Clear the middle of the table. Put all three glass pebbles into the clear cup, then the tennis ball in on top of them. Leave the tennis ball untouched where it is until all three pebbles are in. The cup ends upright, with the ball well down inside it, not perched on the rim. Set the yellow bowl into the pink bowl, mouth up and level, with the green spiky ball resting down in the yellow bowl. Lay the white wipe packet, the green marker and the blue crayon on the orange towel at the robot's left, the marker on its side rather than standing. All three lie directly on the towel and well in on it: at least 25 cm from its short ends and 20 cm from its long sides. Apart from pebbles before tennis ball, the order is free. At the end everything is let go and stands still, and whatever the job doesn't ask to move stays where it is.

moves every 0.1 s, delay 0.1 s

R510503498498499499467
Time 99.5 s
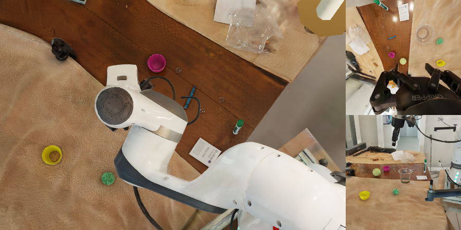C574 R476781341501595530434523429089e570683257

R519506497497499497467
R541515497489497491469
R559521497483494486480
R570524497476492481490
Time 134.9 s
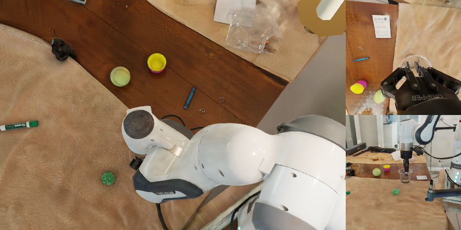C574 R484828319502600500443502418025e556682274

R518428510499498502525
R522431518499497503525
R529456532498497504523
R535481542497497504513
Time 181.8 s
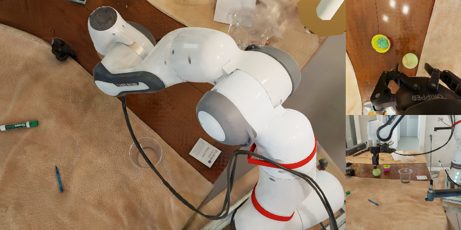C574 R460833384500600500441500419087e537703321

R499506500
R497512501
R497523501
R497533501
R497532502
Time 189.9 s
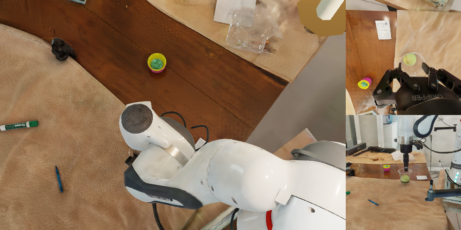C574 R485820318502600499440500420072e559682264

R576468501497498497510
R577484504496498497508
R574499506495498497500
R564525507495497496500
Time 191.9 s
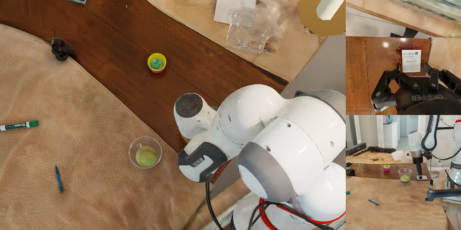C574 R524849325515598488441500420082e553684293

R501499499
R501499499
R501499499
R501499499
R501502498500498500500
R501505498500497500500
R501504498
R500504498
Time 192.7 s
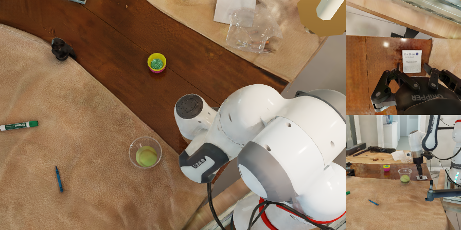C574 R525850325516598490443500418082e553684293

R498504498
R498503498
R498503498499500500460
R498503498499500500460
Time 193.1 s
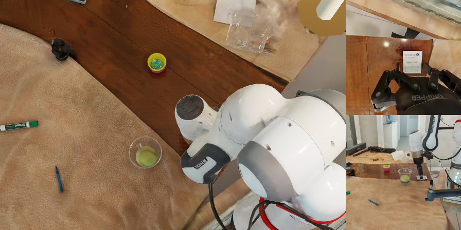C574 R525850325516598490443501418081e553684293

R498503498499500500460
R498503498499501500460
R498503499499501500460
R498503499499501500460
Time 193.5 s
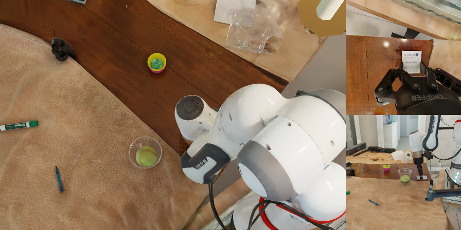C574 R525850324516598490443500418062e553685293

R498503499499501500460
R498503499
R498503499
R498503499
R498503499
R501494496
R504486493
R503462492
R503439493
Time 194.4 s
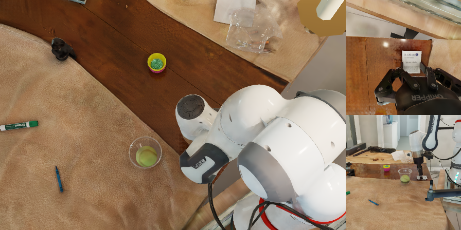C574 R525849324515598488441499419061e554684290

R493418499502497499490
R483405502504496500490
R465405504503497501490
R450410504502497502490
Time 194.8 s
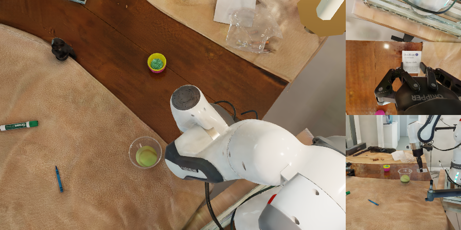C574 R523831324518598488441501419061e560681268

R432428502500498503490
R418445500498499502490
R407468497496500501490
R400484495494501500490
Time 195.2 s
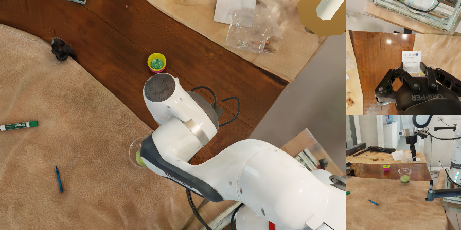C574 R502807328515599496443505418061e564683258

R396501495492501500490
R396512497492501499490
R398521499492500498490
R398526500493500498490
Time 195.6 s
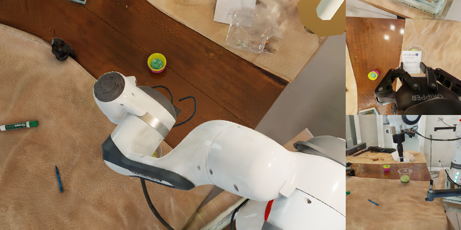C574 R478806328515599495443505418061e555682272

R399529499493501499490
R399530498493501499490
R401531498493501499490
R403531499494501498490
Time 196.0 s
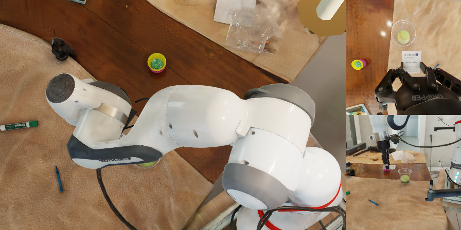C574 R448815328514599494443503418061e537691297

R405533500495501498490
R406535501496501497490
R408539501496501497490
R410542502496501497490
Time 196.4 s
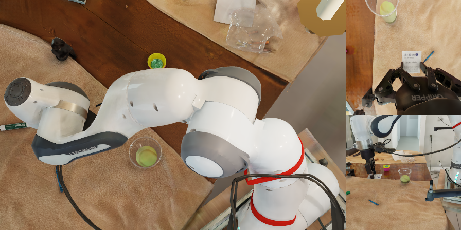C574 R426823328514599492443501418061e522705308

R420548502496501498490
R429553502497501498490
R452552501497501498490
R471549501497501498490
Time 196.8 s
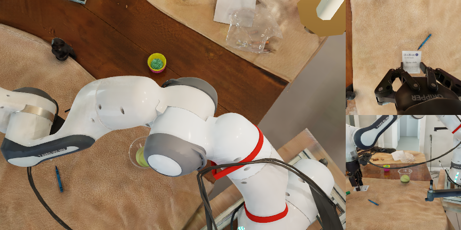C574 R404837328514599491443501418061e505725312

R487535501498501498490
R495522502
R497507502
R496500501
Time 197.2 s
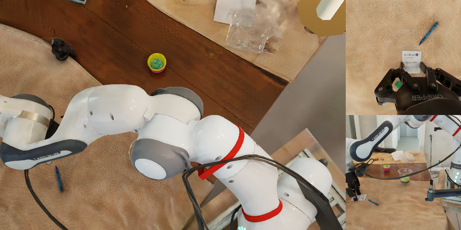C574 R401849328515598490443501418061e499737312

R497500499
R497500499
R497500499
R497500499
R498500498
R499500498
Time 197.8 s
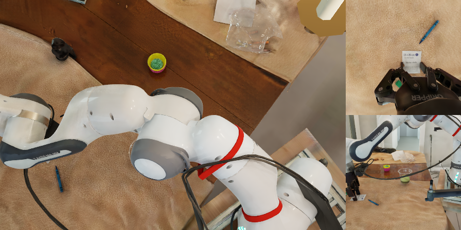C574 R400849329515598490443501418061e499738312

hold
hold
hold
hold
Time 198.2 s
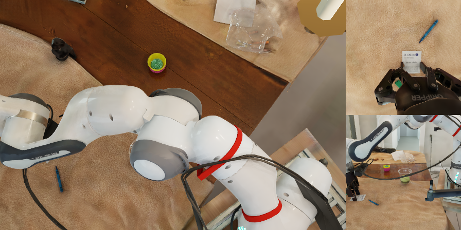C574 R400849329516598490443501418061e498738311

hold
hold
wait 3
R501500499499500500516
R501500499499500500516
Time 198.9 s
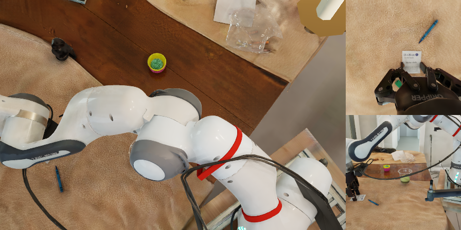C574 R400849328516598490442501418061e498739311

R501500499499499500516
R500500500499499500510
hold
R500498501
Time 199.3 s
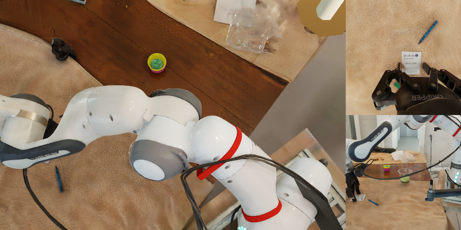C574 R400850328516598489443500418077e498739311

R499498501
R499498501
R500498501
hold
hold
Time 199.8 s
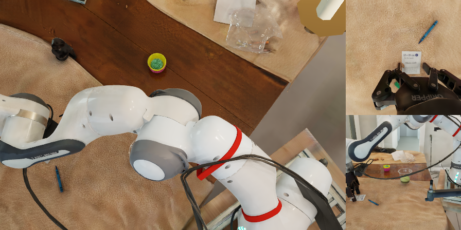C574 R400849328516598489443500418077e498738311

R501492500
R501486500
R501466500500500500512
R501448500500500500512
R502432499500500500511
R503424498
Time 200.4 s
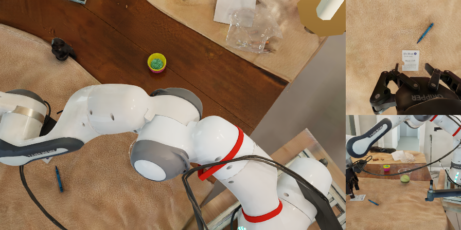C574 R399842329516598488443499418089e499736311

R504436497
R505451498
R506474498
R505491498
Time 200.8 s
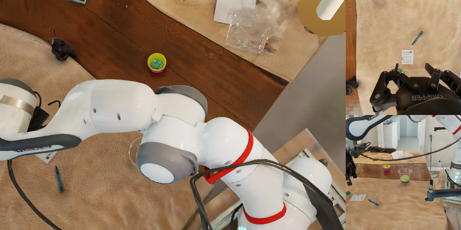C574 R398823329515598489443500418089e502728309

R505500498
R504502498
R504502498
R504502498
R504502499
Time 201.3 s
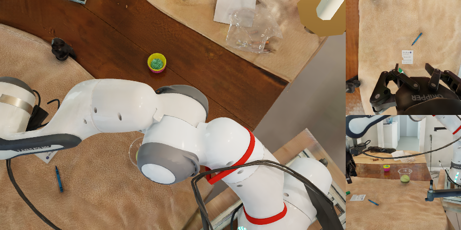C574 R399821329516598489443500418089e502727309

R503501499
hold
hold
R500498501
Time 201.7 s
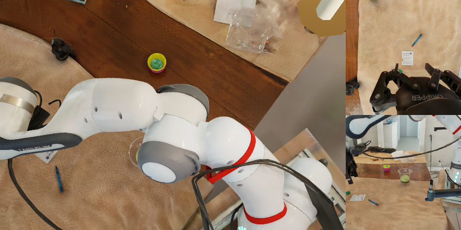C574 R400822328516598488443499418089e502727309

R499498501
R499498501
hold
hold
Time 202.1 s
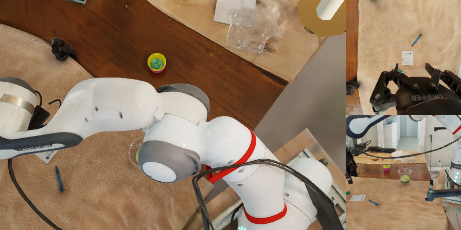C574 R400822328516598488443499418089e503726309

hold
hold
R500501502
R500501502
